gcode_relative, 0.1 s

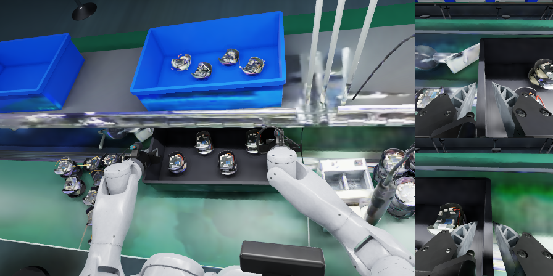R 529 13 97, 75 4 -66, 4 -100 -1, 29. L 472 490 99, 77 3 -64, 4 -100 0, 30. Camera 7 0 987, 49 26 -83, 14 -97 -22

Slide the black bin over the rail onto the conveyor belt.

T1 G91 G1 X-3.8 Y-1.2 Z1.6 A0.0 B0.0 C0.0 S29.5
T2 G91 G1 X-3.6 Y0.4 Z1.6 A0.0 B0.0 C0.0 S29.9
